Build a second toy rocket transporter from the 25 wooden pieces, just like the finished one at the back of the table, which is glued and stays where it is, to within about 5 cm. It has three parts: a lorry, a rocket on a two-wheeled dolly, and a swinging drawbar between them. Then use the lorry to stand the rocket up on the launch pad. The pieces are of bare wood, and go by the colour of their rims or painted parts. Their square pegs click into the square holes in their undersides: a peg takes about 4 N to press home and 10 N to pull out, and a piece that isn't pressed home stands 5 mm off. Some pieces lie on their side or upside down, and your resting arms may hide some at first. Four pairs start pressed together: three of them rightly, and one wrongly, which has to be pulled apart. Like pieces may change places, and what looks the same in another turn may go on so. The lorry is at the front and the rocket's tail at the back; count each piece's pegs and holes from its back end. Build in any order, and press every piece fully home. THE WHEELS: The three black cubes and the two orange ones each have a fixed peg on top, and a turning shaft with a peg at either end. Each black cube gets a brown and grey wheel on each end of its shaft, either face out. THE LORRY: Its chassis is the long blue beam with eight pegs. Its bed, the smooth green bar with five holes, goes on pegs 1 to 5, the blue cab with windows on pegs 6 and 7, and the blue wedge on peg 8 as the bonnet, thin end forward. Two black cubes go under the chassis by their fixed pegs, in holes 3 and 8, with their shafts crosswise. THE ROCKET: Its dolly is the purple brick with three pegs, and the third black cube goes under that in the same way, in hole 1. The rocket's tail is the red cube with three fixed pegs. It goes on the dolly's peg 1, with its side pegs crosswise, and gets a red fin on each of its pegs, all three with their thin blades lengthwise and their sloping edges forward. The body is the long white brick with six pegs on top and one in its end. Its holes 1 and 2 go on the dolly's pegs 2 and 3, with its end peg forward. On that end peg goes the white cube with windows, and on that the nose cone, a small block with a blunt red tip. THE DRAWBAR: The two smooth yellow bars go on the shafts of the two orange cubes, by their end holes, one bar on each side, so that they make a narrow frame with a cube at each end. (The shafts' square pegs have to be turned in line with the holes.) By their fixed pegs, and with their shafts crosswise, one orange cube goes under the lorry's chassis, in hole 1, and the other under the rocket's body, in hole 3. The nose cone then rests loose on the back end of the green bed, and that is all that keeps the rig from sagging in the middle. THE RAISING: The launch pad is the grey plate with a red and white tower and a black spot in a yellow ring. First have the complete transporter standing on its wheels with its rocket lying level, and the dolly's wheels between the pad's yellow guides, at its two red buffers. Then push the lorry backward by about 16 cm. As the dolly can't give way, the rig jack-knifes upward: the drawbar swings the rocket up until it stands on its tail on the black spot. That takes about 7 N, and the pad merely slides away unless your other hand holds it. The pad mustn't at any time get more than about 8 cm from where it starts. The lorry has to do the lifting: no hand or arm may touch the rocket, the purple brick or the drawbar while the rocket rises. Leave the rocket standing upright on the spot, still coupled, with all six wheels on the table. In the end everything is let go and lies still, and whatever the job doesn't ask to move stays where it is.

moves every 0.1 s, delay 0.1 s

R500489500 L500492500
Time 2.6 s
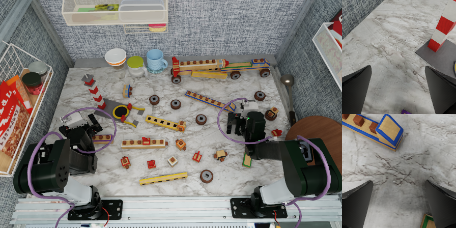C558 R574709371499548588600498502085 L399695365456514589589496545085

R500477500 L500484500
R500466500 L500475500
R499454504 L500467502
R498453504501500501500 L500469503
R497460499498500501500 L501473504498501499500
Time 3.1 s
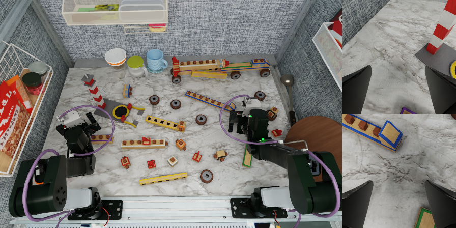C558 R574701370499548588600498502085 L399689364456512589589495545085

R496467492495499501500 L503478501496501499500
R495471487493499502500 L505480500495502498500
R494473484492499502500 L507482498494503498500
R492473483492499503500 L510483497494504497500
R491473481491499503500 L513485496493505496500
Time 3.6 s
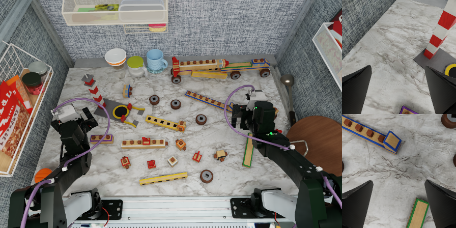C558 R574689366499553585600499502085 L399680362456516588589496545085

R490473480491499503500 L515485495493507496500
R489471478490499503500 L517486495493507495500
R489470477491499503500 L518487494492508494500
R490470476490500503500 L520487493492508494500
R491470474490500503500 L520486491491508494500
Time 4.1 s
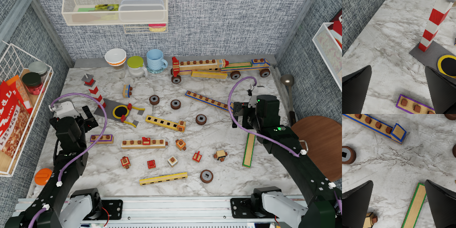C558 R571681360497561579600501503085 L403676360462524589591497540085

R491469473489500503500 L521485490491508494500
R491468472489500502500 L522484489491508494500
R491468470489500502500 L522483487490508494500
R491468469489501501500 L523483486490508493500
R493468467488501500500 L524483484489508493500
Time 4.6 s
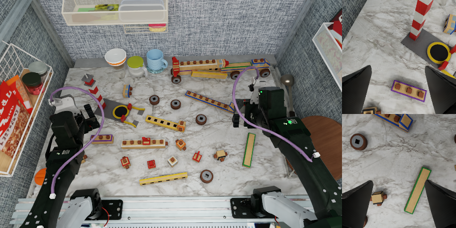C558 R567671352494570571600504504085 L409672356470536589594496533085

R494468466488502499500 L525483483488508494500
R495468466488502499500 L526483482487508494500
R496471466487503498500 L525482481487508494500
R496473466486503497500 L525482479486507494500
R497474467487503497500 L526482478485507495500
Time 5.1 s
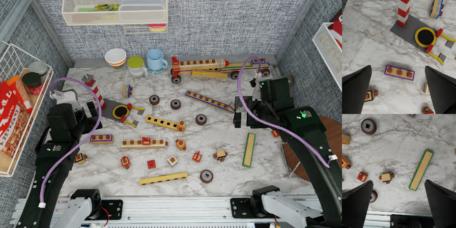C558 R564658343493577563600505505085 L417664350481548585597495525085

R499476468488503496500 L527482476484507495500
R500478470489504496500 L526484476483507496500
R501480473490504496500 L525485474482506496500
R502482475491503496500 L525485473482506497500
R503484478492503496500 L525483472482506498500
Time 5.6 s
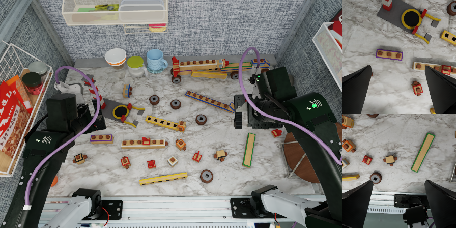C558 R561648334495584554600504504085 L427657344492563578599494515085

R503485479493503496500 L524483471482505499500
R503494483495503496500 L522483471483503500500
R503504487496503497500 L520483471483502501500
R504506491498503497500 L515485472484501502500
R505505493499502498500 L512485474485500503500
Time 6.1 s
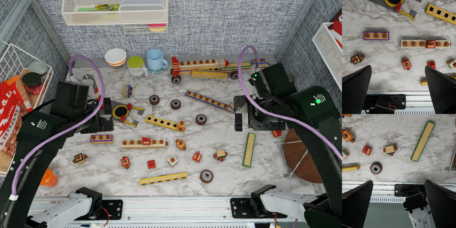C558 R560646329497588547600502503085 L440649335502578563600495503085

R504501495 L509487476487499504500
R504499496 L507489479489499504500
R504499497 L502491483493498503500
R504499497 L499491485494497503500
R504499497 L499491488495498503500
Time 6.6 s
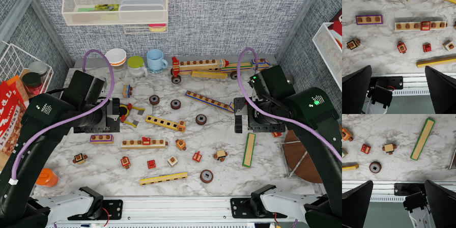C558 R560647328498588547600501503085 L445647330502585552600498501085

R504499497 L502491490495498503500
R504499497 L501496492497498503500
R504499497 L499501493498498503500
R503499497 L497504495499498502500
R503500497 L496506496499498502500
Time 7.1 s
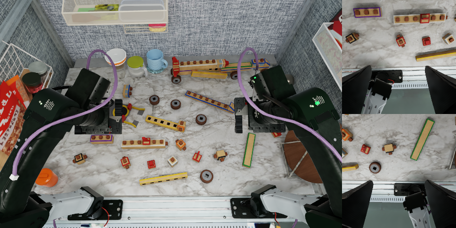C558 R561646328498588548600501502085 L447646328501588548600499500085

R502501498 L495505496499498502500
R501501498 L496502497
R500501498 L497499498
R500501499 L497499499
L497499499
L497499499
L497499499
L497499499
L497499499
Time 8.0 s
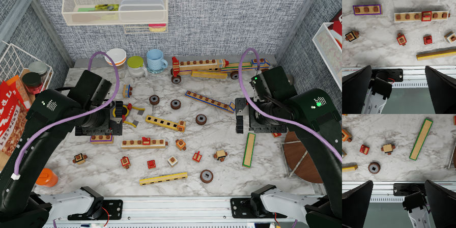C558 R561646328499588548600500502085 L446647327500589546600500501085

L497499499
L498500499
L499501499
hold
L499501499
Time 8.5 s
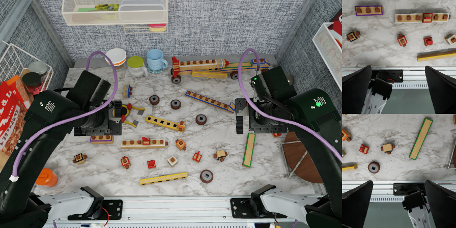C558 R561646328499588548600500502085 L446647327499588548600500502085

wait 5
R500500514503500500500 L499500514503500500500
R500499529507500500500 L499499528507500500500
R500498543510500501500 L500499542510500500500
R500496552513500501500 L501498551512501500500
R499495543512499501500 L503498544510502500500
R497494539512498501500 L504498542510503501500
R498493535512498501500 L503496538510503501500
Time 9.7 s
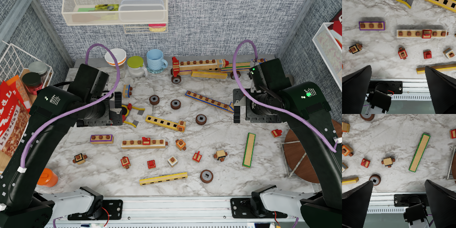C558 R561647339500585553600500500085 L445647338498584554600500504085

R500493533511499500500 L502497534510502501500
R500495531510499500500 L501498533509502501500
R500496528509499500500 L501499529508502501500
R501497526508499500500 L501499527507501501500
R502496523508499500500 L502499524506501501500
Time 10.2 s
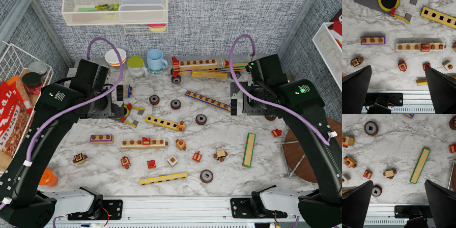C558 R560647347499581559600500501085 L445647346498580561600500503085

R502499518507499500500 L502502520505501501500
R502501514506499500500 L501505516504501501500
R502503512505499500500 L500508514503501500500
R502502511506500500500 L500508512503501500500
R502498510506500500500 L500503511504501500500
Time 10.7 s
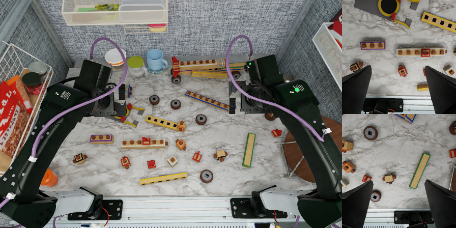C558 R560651350500580560600500501085 L446650349497579561600501503085

R502494508506500501500 L501498510504501499500
R502490508507500501500 L501494509505501499500
R502490507507499501500 L501493509505501499500
R502490507506499501500 L501494508505501499500
R502490506506499501500 L500494508504501499500
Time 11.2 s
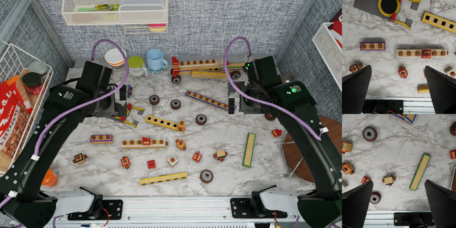C558 R560652351500580560600499501085 L446651350497579562600501503085

R503490506506500501500 L500494507504501499500
R503490506506500501500 L500494507504501499500
R502490506506500501500 L500494507504501499500
R503490506506500501500 L500494507504501500500
R503490506506500501500 L500494507504501499500
R502491506506500501500 L500494507504501499500
R502490505506500501500 L500494507504501499500
R503490505506500501500 L500494507504501499500
R503490505506500501500 L500494507504501499500
R503491505506500501500 L500495506503501499500
R502491505506500501500 L501496504
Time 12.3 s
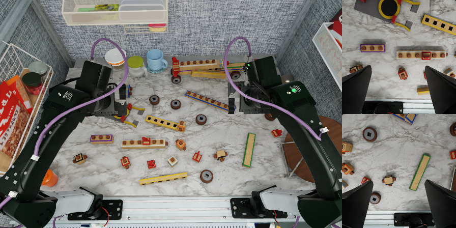C558 R560651351500579561600499501085 L445650351497577563600501503085

R502491505505499501500 L501498502
R502491506505500501500 L502498501
R502490506505500501500 L502499501
R502491506505499501500 L502499501
R502491505505499501500 L502499501
R502490506505500501500 L502499501
R502490506505500501500 L502499500
R502490506505500501500 L502499500
R502491505505500501500 L502499500
R502491506505500501500 L502499500
R502491505505499501500 L502499500
R501492518509499501500 L502498514505501499500
R500492531512499501500 L502497528509501499500
R499491544517499501500 L502496541514501499500
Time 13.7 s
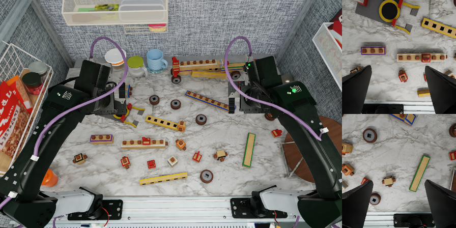C558 R560651352500578562600499501085 L445649353498575566600501503085

R499490551519499501500 L503497548515501500500
R499491553519499501500 L504499548515502500500
R500489551519499500500 L504499546514501501500
R500489538516499500500 L503500534510501501500
R501488534515499500500 L503498530510501500500
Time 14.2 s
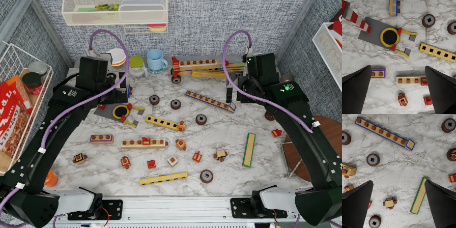C558 R560650367499566575600500501085 L445648367499563578600500502085

R502487530514499500500 L501498527509500501500
R503489527512500500500 L500501523507500501500
R502492525510500500500 L501502521506500501500
R501494523509500499500 L501505520505500501500
R502495521509500499500 L500506518504499501500
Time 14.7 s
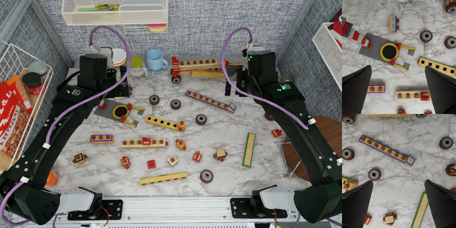C558 R560648374498559581600501501085 L446646374499555583600499501085

R503498517507500499500 L500509514
R503501513506500499500 L500512511
R503503511505500500500 L499514508
R503505510505500500500 L499516507
R503501508505500500500 L499512506
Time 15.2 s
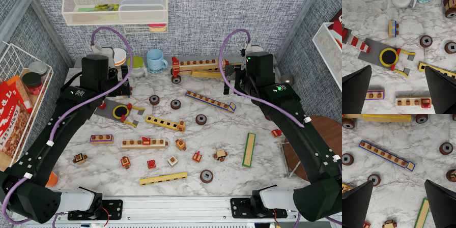C558 R560650376499556583600500501085 L446648377499553585600499501085

R503496508505500500500 L499509505
R502492507505499500500 L499506505
R502491507505500500500 L499506504
R502491506505500500500 L499507504
R502492506505500500500 L498507503
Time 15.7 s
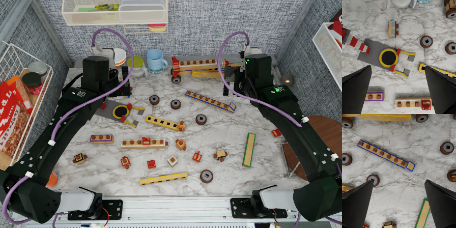C558 R560652377499556583600500501085 L446649377499552585600499501085

R502492506505500500500 L498507503
R502492506504499500500 L498507503
R502492506504499500500 L499507503
R502493506504499500500 L499507503
R502492505504499500500 L499506503
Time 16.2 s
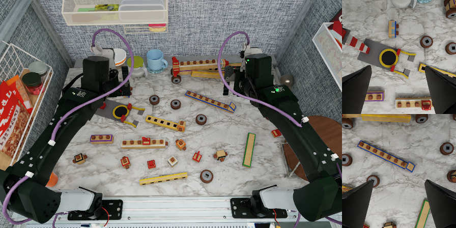C558 R560652377499556583600500501085 L446649377499552585600499501085

R502492505504499500500 L498505503
R502492505504500500500 L499506503
R502493505504500500500 L499506503
R502492505504500500500 L499506503
R502492505504500500500 L499506503
R502492505504500500500 L499506503
R502492505504499500500 L499506502
R502493505504500500500 L499504501
R502493505504500500500 L499501501
R501493505504499500500
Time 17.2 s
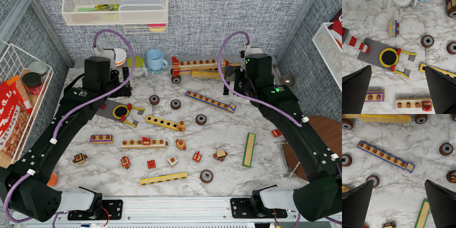C558 R560652377499555583600500501085 L446650378499553585600500502085

R502494504503499500500
R502494504503499500500
R502494504503500500500
R501494504503499500500
R500494504503499500500
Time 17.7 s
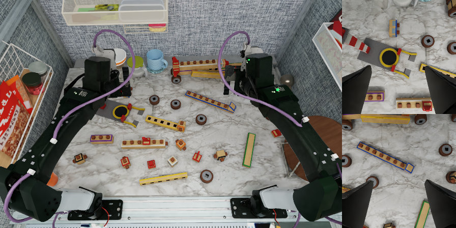C558 R560651378499555584600500501085 L446650378498553585600500502085

R500494504503499500500
R500494503503499501500
R500494503503499501500
R500494504503499501500
R500495504503499501500
R500494503503499501500
R501504505498494497468
R502514507493488493468
R503521509490482490477
R502525510488478490500
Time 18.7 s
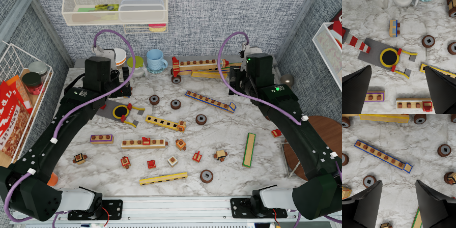C558 R561654379499558582600496504054 L446651378498553585600500502085

R499522509488474491500
R498517508490472492500
R497517509491470494500
R496519508491470495500
R496521508491469497500
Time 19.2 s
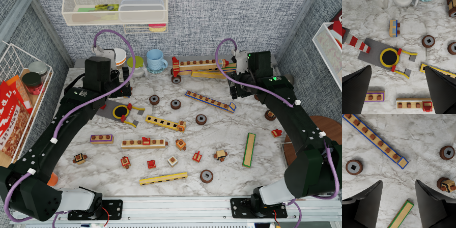C558 R564666382488571569595487530054 L446651378498553585600500502085

R496522508492468499500
R496523508493467501500
R496523508494467503500
R495523508496466505500
R494523508498466508500
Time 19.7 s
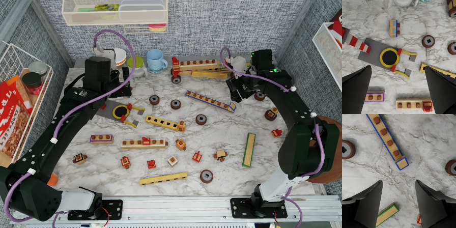C558 R567678386471580553580490559054 L446651378498553585600500502085

R493522508500467510500
R493520508501469512500
R492516507503472513500
R491513507504475514500
R490504503504481512500
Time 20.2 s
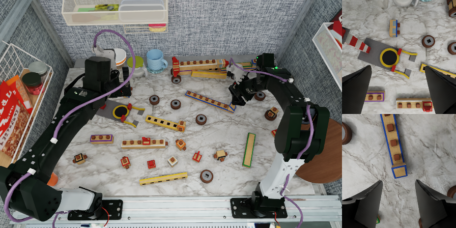C558 R569691390450579537557498582054 L446651378498553585600500502085

R488502503504485511500
R487500502504488510500
R488501503503490510500
R490503503502492509500
R491503503502494508500
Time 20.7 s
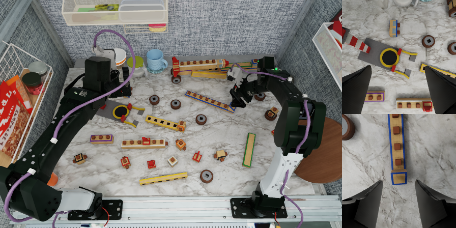C558 R567695390443575532547498588054 L446651378498553585600500502085

R491501504502495507500
R490500504503496507500
R490503503502496507500
R490503502501497507500
R490503499500497507500
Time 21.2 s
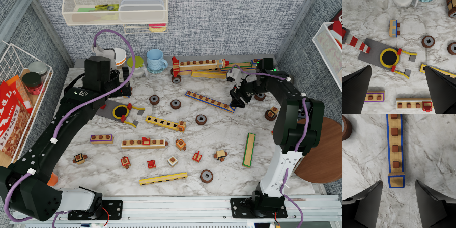C558 R567697392441574533546497589054 L446650378498553585600500502085

R490503497499497507500
R490502496499497507500
R490502495499497507500
R490502495498497507500
R490502494498497507500
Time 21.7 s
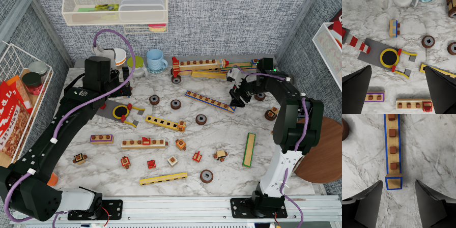C558 R567697393441574533545496589054 L446650378498553585600500502085

R490501495498497507500
R490501495498497507500
R490501495498497507500
R490501495498497507500
R490501495498497507500
R491501495498497506500
R494500495499498504500
R496499496499499503500
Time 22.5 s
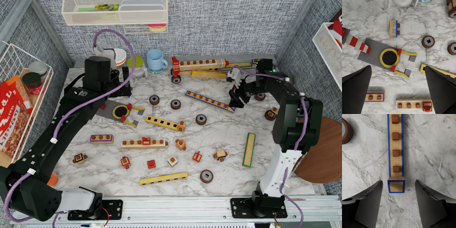C558 R566698393438572532544498590054 L446650378498553585600500502085

R498499496
R498499496
R499499497
R499500496
R499499497
R499500497
R499500497
R499500497
R499500497
R499500497
R499499497
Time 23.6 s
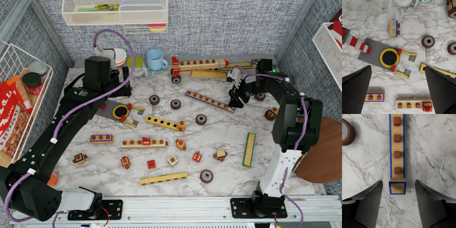C558 R565697392437571531544499590054 L446650378498553585600500502085

R500499497
R500499497
R500499498
R498509499
R496517501
R495519502
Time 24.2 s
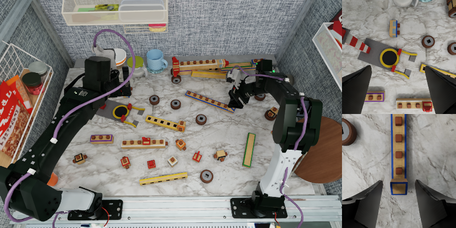C558 R565699392436571531543500590054 L446650378498553585600500502085

R495520505
R495516507
R494513508
R493511507501500500500
R493507506
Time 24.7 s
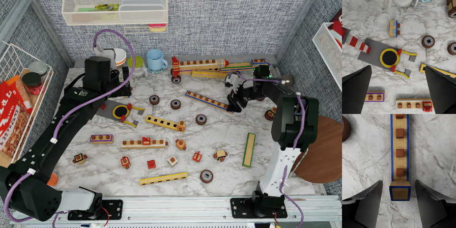C558 R564706392436571530543501590054 L446650378498553585600500502085

R493507505
R493507505
R493508505
R493510504
R494508503
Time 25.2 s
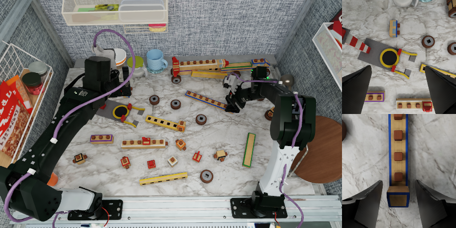C558 R563708393436571530543501590054 L446650378498553585600500502085

R495505503
R496502503
R496501503
R496501502
R496501502
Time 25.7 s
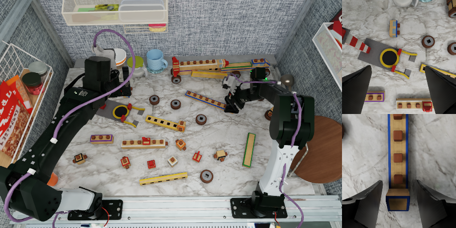C558 R563709393436570530543501590054 L446650378498553585600500502085

R498501501
hold
hold
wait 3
R500501500500500499460
R500501500500500499460
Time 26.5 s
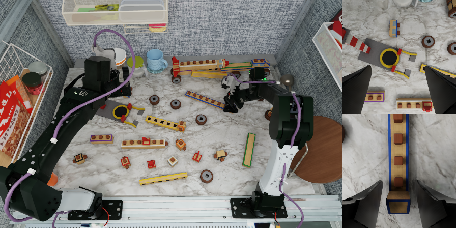C558 R562710393436570530543501590048 L446650378498553585600500502085

R500501500500500499460
R500501500500500499469
R500501500500500499469
R500501500500500499469
R500486499
R500471497499501499490
R496461484495507495490
